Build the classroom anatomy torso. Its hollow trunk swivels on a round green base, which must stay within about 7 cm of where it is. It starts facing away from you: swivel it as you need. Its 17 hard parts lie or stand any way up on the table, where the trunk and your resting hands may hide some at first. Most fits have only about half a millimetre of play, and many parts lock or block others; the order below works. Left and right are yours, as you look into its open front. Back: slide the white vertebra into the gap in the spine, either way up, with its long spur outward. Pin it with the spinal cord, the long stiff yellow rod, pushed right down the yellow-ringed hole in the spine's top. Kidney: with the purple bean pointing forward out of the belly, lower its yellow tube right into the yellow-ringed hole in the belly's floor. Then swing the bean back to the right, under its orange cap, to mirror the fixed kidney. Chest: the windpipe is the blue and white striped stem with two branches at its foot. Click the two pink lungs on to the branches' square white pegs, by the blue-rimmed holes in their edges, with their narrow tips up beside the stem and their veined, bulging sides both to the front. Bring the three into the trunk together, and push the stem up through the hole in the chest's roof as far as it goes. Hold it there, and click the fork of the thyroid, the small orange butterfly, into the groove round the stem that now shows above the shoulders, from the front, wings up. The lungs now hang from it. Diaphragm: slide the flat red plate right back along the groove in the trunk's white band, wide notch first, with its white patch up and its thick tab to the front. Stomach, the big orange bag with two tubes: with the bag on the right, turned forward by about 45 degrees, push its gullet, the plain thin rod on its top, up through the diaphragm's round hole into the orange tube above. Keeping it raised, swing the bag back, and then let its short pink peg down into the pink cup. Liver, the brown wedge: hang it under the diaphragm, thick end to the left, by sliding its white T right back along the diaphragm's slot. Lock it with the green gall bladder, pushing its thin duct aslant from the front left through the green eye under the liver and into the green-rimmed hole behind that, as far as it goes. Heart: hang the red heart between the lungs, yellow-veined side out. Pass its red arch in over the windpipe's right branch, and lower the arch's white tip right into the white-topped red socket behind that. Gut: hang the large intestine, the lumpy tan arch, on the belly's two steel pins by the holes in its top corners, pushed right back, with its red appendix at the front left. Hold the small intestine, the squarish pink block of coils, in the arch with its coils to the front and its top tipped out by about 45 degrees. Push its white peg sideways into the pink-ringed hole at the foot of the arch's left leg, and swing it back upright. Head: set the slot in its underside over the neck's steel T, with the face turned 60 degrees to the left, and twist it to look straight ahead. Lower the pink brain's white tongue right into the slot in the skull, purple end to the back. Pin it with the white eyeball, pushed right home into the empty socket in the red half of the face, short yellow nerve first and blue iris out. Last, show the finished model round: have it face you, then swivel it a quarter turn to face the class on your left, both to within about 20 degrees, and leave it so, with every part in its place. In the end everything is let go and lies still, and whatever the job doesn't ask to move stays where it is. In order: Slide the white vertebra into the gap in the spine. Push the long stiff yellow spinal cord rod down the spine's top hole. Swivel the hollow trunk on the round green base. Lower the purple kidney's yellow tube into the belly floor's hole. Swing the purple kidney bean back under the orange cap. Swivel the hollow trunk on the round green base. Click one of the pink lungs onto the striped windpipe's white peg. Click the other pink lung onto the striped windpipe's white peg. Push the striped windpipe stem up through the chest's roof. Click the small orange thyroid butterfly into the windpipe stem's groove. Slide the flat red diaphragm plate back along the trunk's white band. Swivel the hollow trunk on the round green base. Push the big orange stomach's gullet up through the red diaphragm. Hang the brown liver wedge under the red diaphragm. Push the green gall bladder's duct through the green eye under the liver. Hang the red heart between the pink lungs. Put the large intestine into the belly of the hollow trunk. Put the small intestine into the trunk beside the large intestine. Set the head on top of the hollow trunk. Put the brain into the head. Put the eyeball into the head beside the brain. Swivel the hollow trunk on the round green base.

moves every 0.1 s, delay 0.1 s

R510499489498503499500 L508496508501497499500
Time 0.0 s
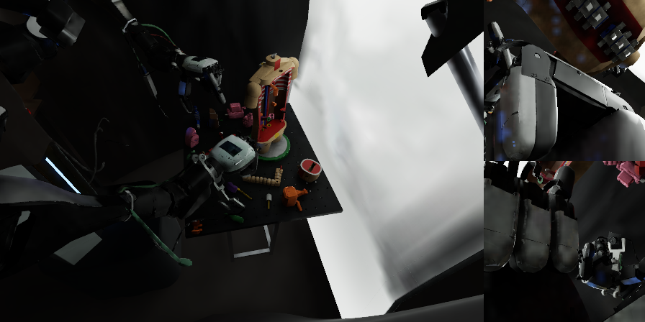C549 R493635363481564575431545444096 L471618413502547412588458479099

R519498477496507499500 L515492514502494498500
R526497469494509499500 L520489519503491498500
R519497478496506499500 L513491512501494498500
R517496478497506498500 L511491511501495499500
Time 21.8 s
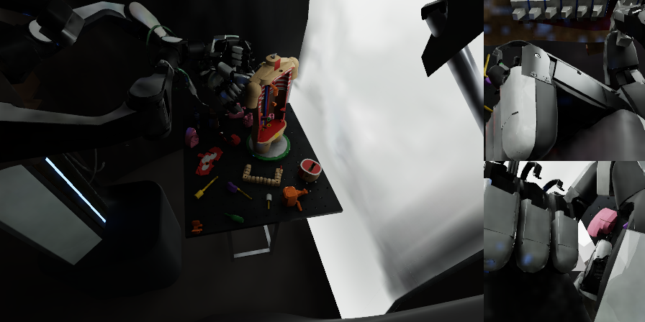C549 R503602422544581462436499423009 L495636429515572433523431431059

L506502494495497500500
L506501496495496500500
L507501496494496500500
L506501496494496501500
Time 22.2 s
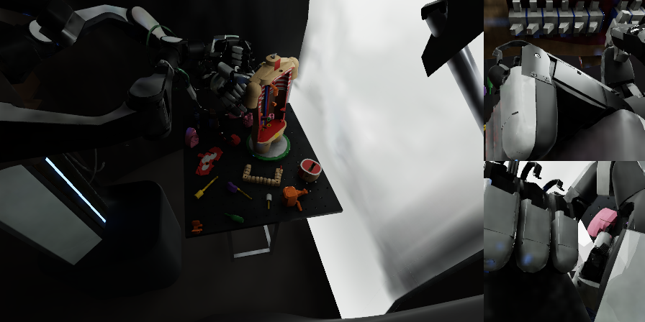C549 R503602422544581462436499423009 L498636428519567428527426438059

L506502496494496501500
L504502497496497501500
L502501498
hold
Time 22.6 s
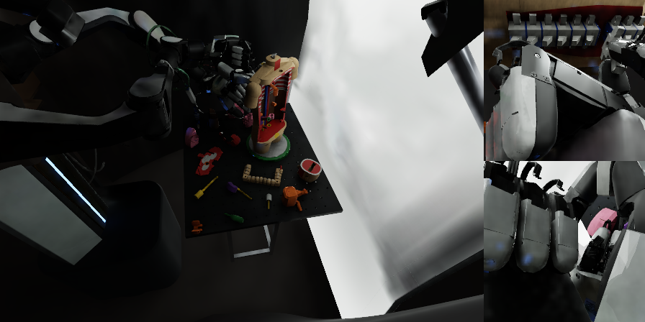C549 R503602422544581462436499423009 L500637427522563425530423444059

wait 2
R500500499499501502494
R501500498498502504494
R501500498498502505494
R501500498498502506494
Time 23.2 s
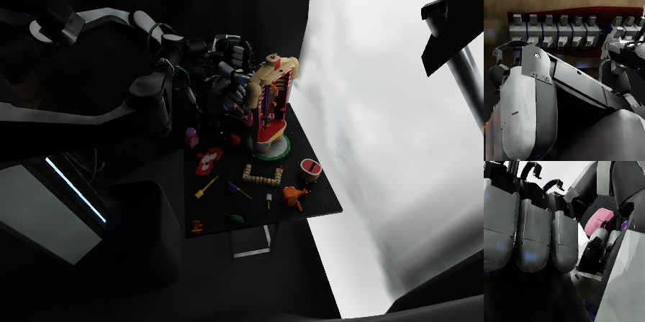C549 R504602421541582460435495424009 L500637427522563425531423444059

R500501498498502506494
R500500498498502506494
R500500499498501503494
hold
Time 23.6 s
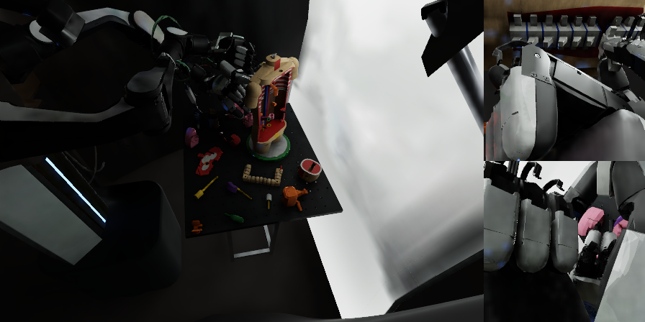C549 R504602419534583457434489426009 L500637427522563425531423444059

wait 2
R501502499
R502503497501500500494
R503502497
R502501497
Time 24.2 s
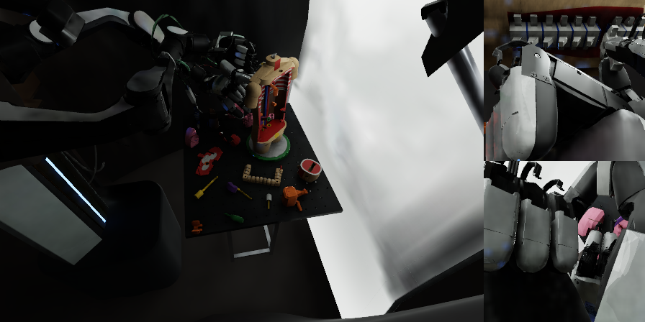C549 R504601420534583457434489426009 L500637427522563425531423444059

R503501497
R502500497
R502500498
R502501497
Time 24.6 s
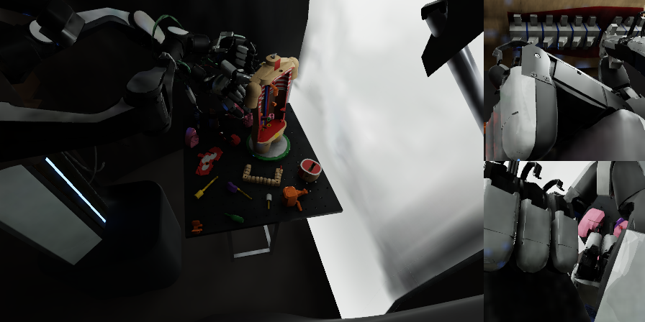C549 R505601419534584457434489426009 L500637427522563425531423444059

R503502497
R503502497
R502501498
R501500498
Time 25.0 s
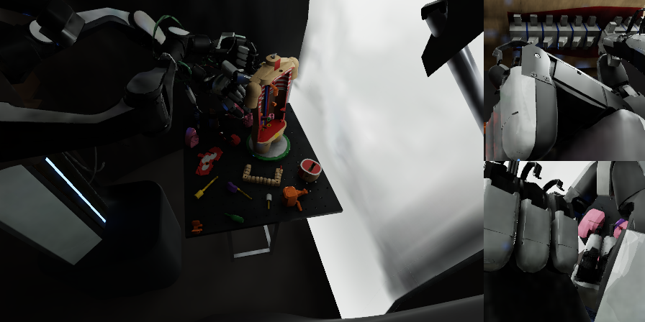C549 R505601419534584457434489426009 L500637427522563425531423444059

hold
hold
hold
hold
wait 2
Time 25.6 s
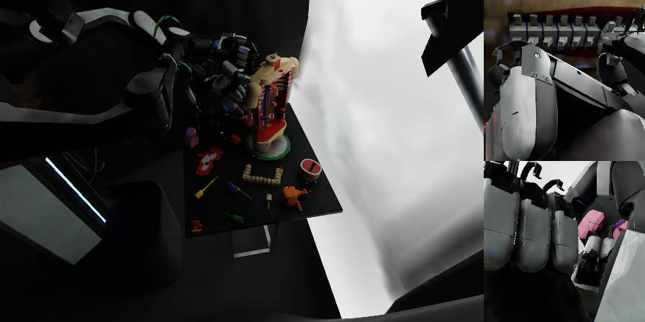C549 R506601418534584457434489426009 L500637427522563425531423444059

hold
R501500499
R502500498
R503500497
R503500497
R503500498
R502501498
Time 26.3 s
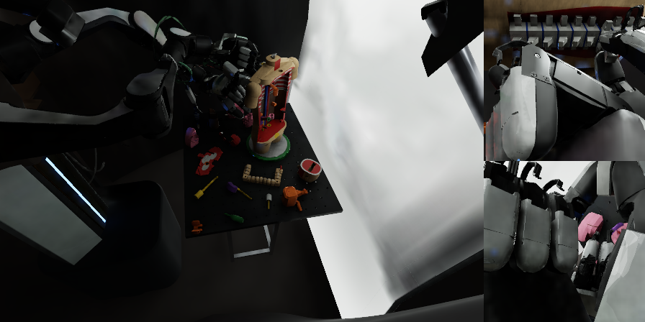C549 R507601417534584457433489426009 L500637427522563425531423444059

R502500498
R503500498
R503500498
R502500498
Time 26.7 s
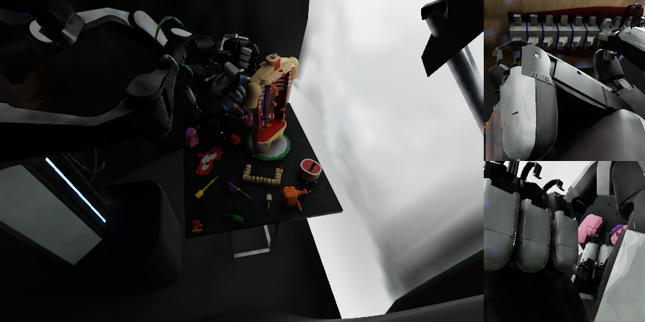C549 R507601416534584457433489426009 L500637427522563425531423444059

hold
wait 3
R501500500
R502500500
R502500499
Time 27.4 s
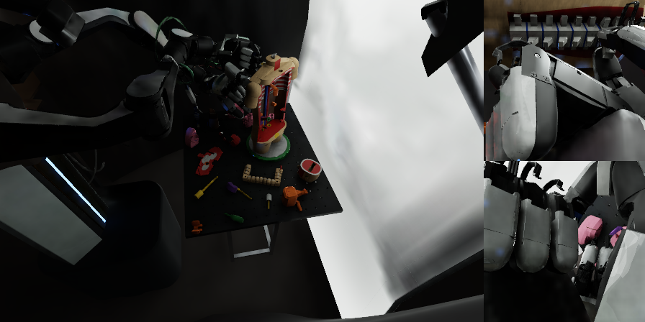C549 R508601416534584457434489426009 L500637427522563425531423444059

R502500498
R502500498
hold
hold
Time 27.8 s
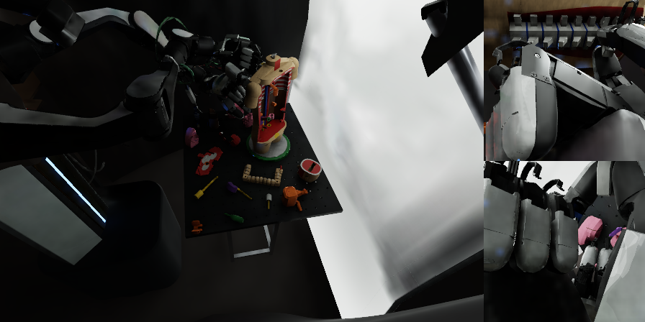C549 R508601416534584457434489426009 L500637427522563425531423444059

hold
R501500499500501500536
R500500499500501500536
R498495503500500500527
R495489506500500500517
R492481510500500500511
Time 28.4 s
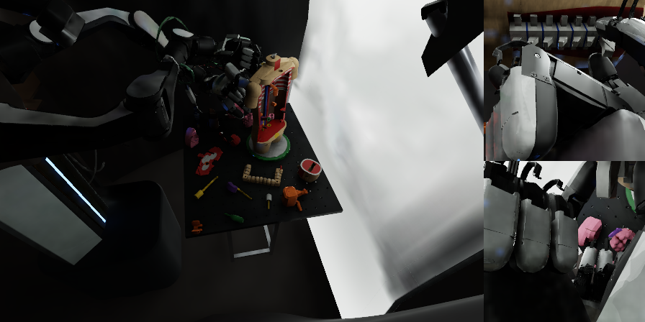C549 R508601415533584457433488426030 L500637427522563425531423444059

R490475514500500500508
R492482512501499500506
R495492507501499500505
R498500502500500500505
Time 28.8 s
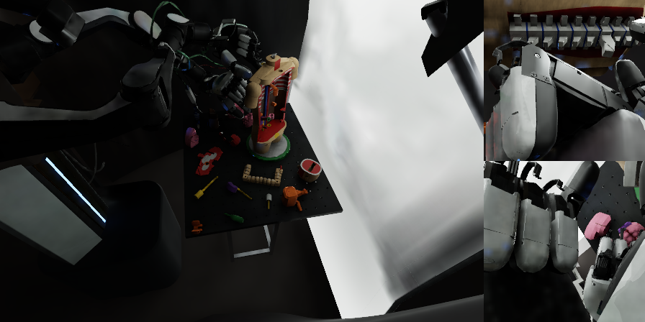C549 R506593419534584457434489426035 L500637427522563425531423444059

R499502500500500500505
hold
hold
hold
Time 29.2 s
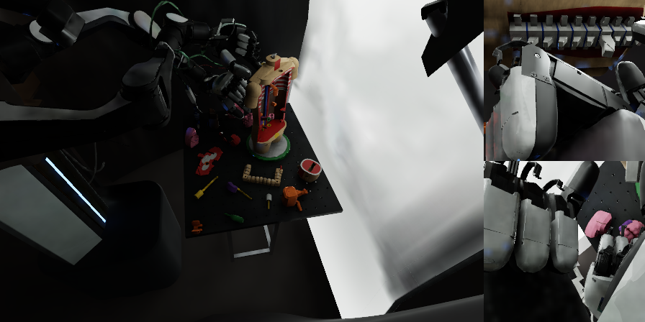C549 R506594419534584457434489426035 L500637427522563425531423444059

R493484501 L500480509498496498473
R486468501 L499460518496492497473
R481456501500499499500 L496447520493489496483
R481453499500499497500 L495443518492486495495
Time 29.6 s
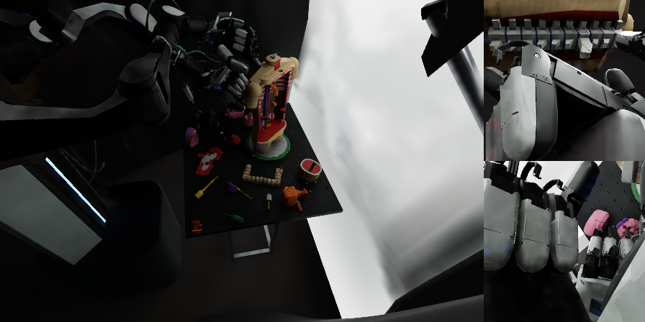C549 R503587418533583456433488427035 L500629430529559425532420450035

R479458496499499498500 L492452506490486496500
R479460494498498498500 L490461497489486498500
R481463491497498498500 L489475489490487501500
R484464488497498498500 L489483485491488502500
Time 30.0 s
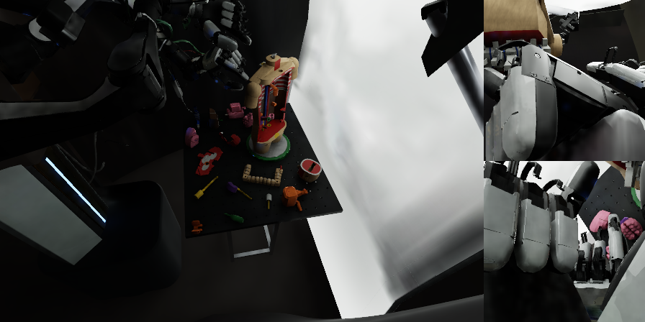C549 R496571416536581454434488426035 L498612433549548427536413467033

R488474490498498498500 L492490487493492502500
R494488494 L491497484494491505500
R499497498 L491501482494487507500
L486509473494487511500
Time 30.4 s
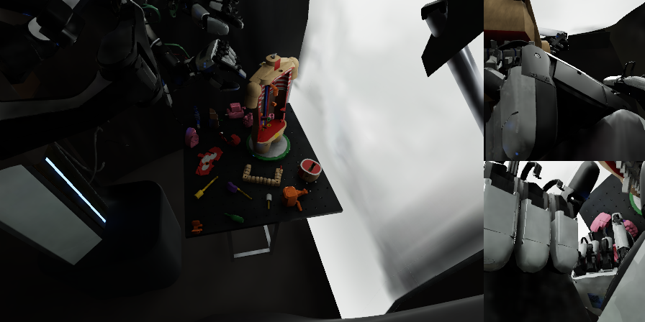C549 R491562414540579453436488424035 L496609429560544433544412481033

L483515467495489513500
L481521464496493514500
L480522464498495514500
L485517472499497511500
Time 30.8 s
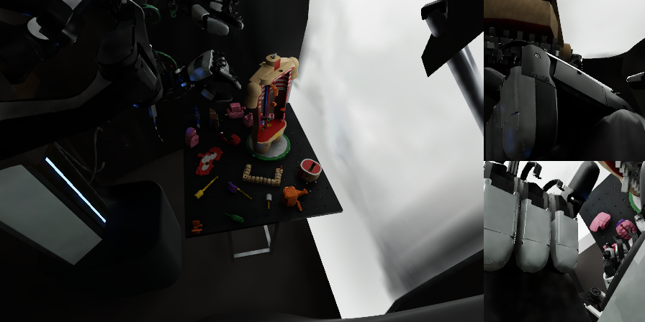C549 R491562414540579453436488424035 L491615420563553443559420492033

L484517472499499511500
L483519473501499512500
L483519472501500512500
L482518469502502512500
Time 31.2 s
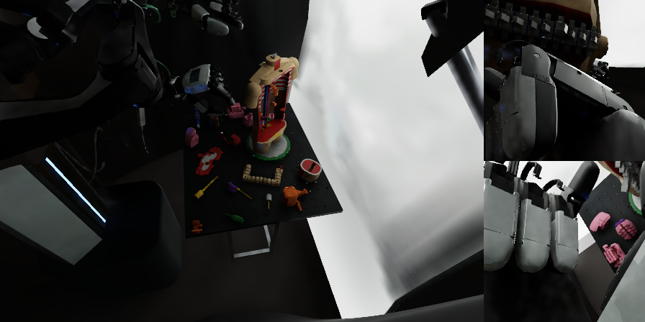C549 R491562414540579453436488424035 L485622412557563448571430493033

L481519469503503512500
L482518470503503511500
L481517468503505511500
L480517467503506512500
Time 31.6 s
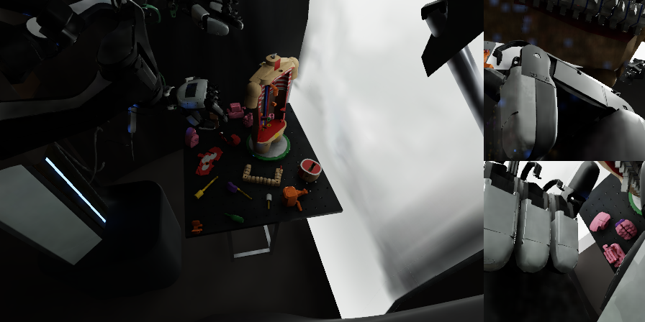C549 R491562414540579453436488424035 L478630402546575452581442487033

L481516469503506511500
L482515468504507510500
L482514467505508509500
L483512469503508508500
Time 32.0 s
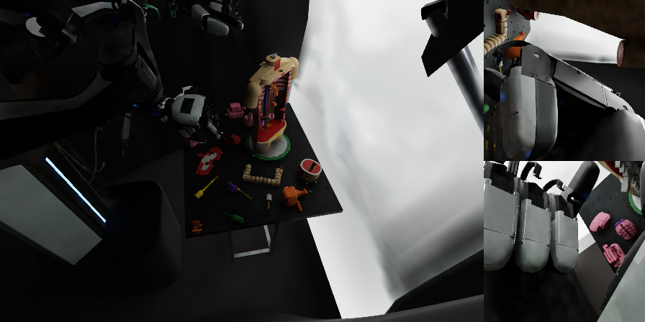C549 R491562414540579453436487424036 L472636392531584456587456477033

L484512467503509509500
L484513465505510509500
L487510468503509507500
L489509466502510507500
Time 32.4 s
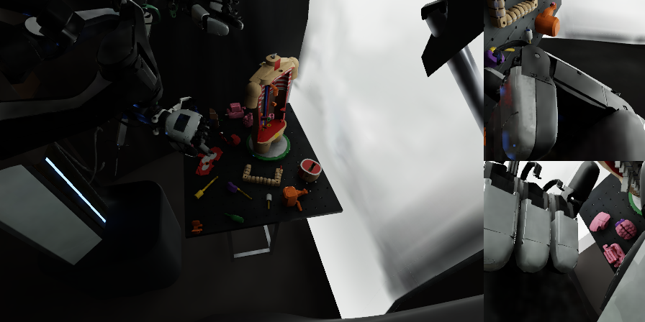C549 R491562414540579453436487424036 L466641381516590459588468464033

L492509466503510507500
L494508467503509506500
L497506469501508504500
L501503475500507503500
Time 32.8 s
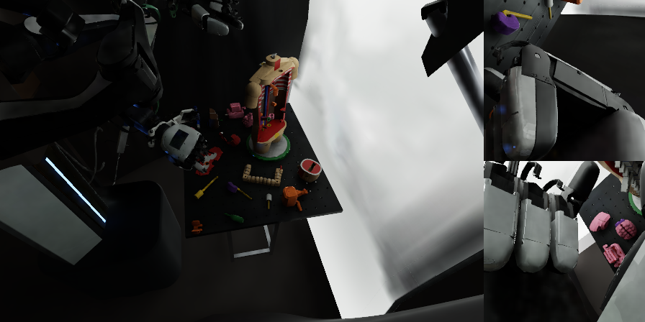C549 R491562414540579453436487424036 L463645369503593462585478453033

L503502481500505503500
L504501485500504502500
L503501488500503501500
L502501489500502501500
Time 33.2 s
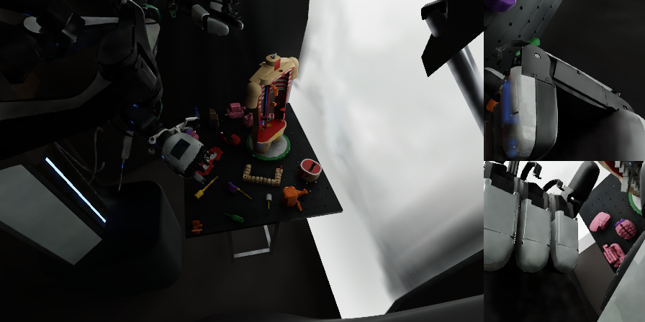C549 R491562414540579453436487424036 L464646363497593463583481447033

L501501490500502501500
L501501491500502501500
L501501491501502501500
L502500492501502501500
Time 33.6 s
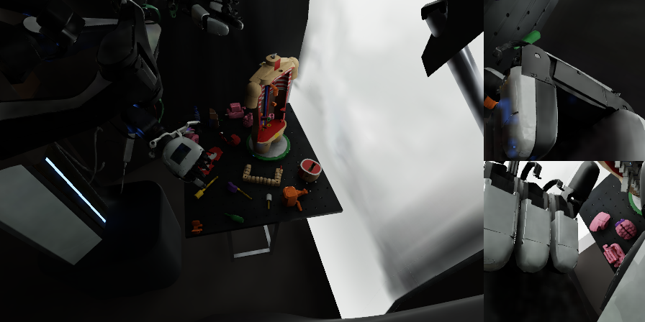C549 R491562414540579453436487424036 L464646360495593463581482445033

L501500494
L501499497
hold
hold
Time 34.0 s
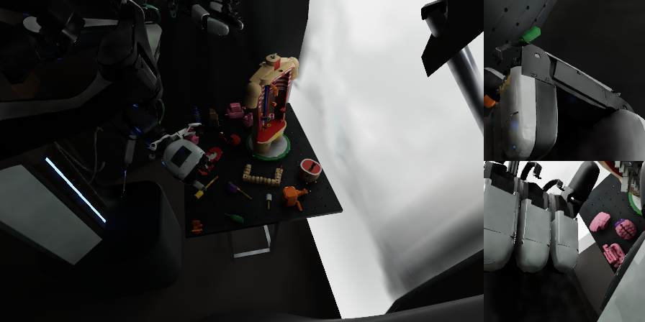C549 R491562414540579453436487424036 L464647358494593464581483443033

L501515497499499500500
L501529495
L499526497
L498520497
L500515495
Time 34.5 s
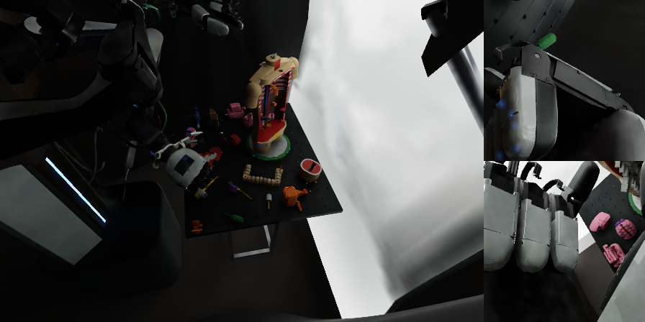C549 R491562414540579453436487424036 L464655357494593463581484444033

L499511497500500500486
L498509499500500501486
L499507500500500501490
L499506501
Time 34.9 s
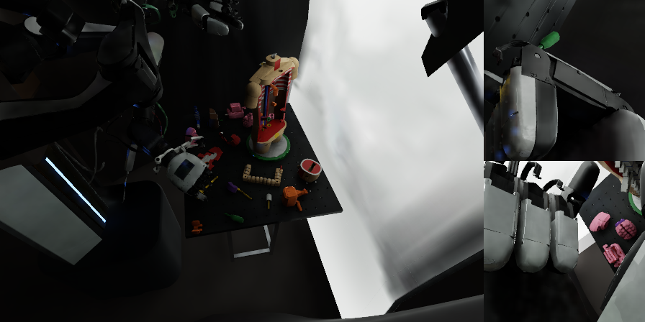C549 R491562414540579453436487424036 L465657355495593463581482444021

L499505502501499501482
L499505502501499501482
L499504501500500501490
L499504501500500501490
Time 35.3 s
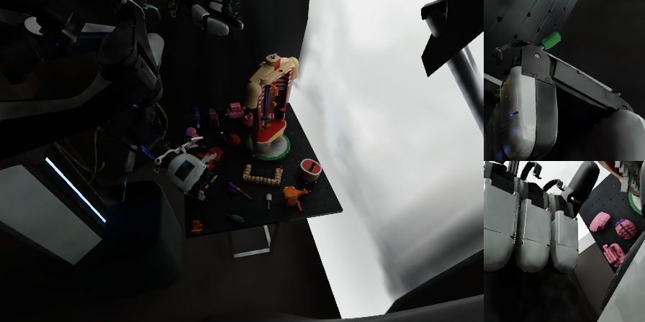C549 R491562414540579453436487424036 L465657355495593463581482444013

L499504502501500501490
L499497502
L500490502
L500472503
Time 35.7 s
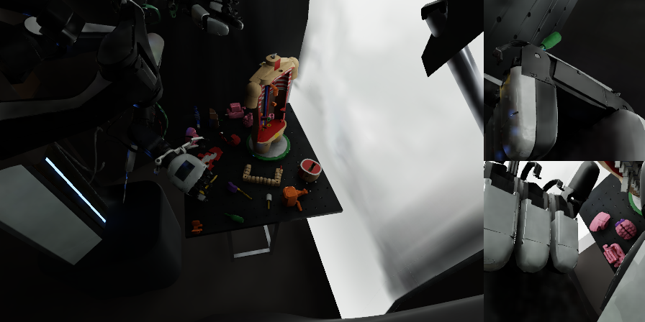C549 R491562414540579453436487424036 L465657356494593464581483444013

L502455505
L504463501498500497490
L502482500498499498490
L499497501
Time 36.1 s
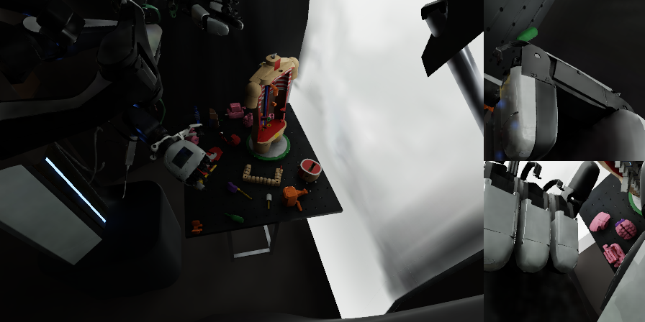C549 R491562414540579453436487424036 L465646357494593463581483444013

L500497499
L501496499
L501496499
L500497499
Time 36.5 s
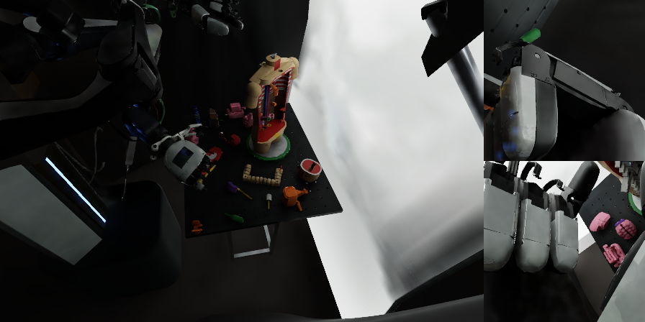C549 R491562414540579453436487424036 L465647357493593463582484445013

hold
hold
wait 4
R513483497500501500520 L510482508497496497490
R525466495499503499520 L521464517493491494490
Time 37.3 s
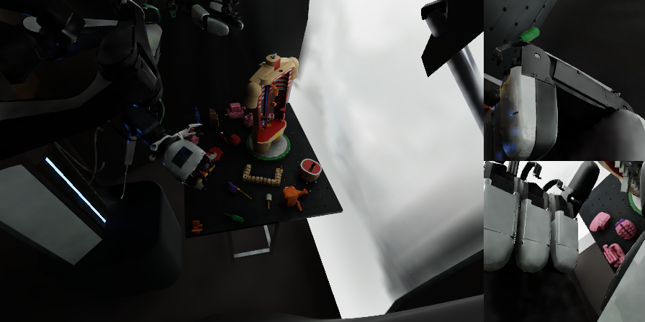C549 R492562414539579452436486424038 L465646357494593463582483445013

R532453490501504498515 L527452524491487493490
R530450487502504498510 L526451527490485493490
R526452484502504498507 L521453525489485494490
R523452482502504498506 L518455524488486495490
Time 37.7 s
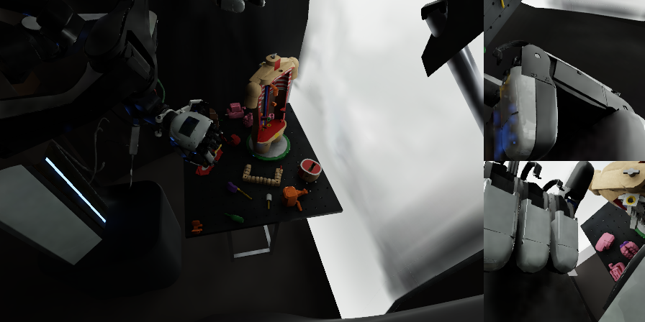C549 R504546409539577449432487428050 L474628365509587451588470462013

R519452479503504498505 L514457523487487496490
R516452476505504498505 L513459523486487497500
R512453472505504498505 L511462522486487497500
R500500500500500500500 L500500500500500500500
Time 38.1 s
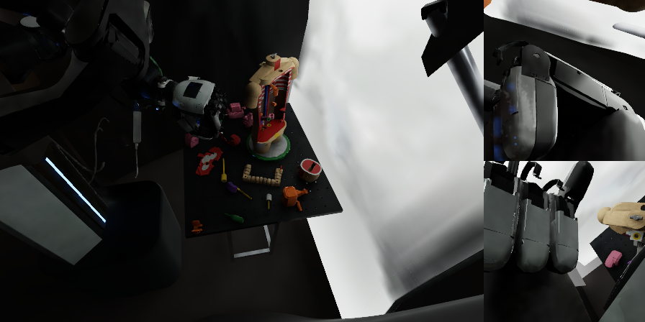C549 R511528400539577450429491431051 L479611372523575438590460485000

R500500500500500500500 L500500500500500500500
R500504503 L497501497497500502500
R501493497 L502494502
R500492498 L501499502
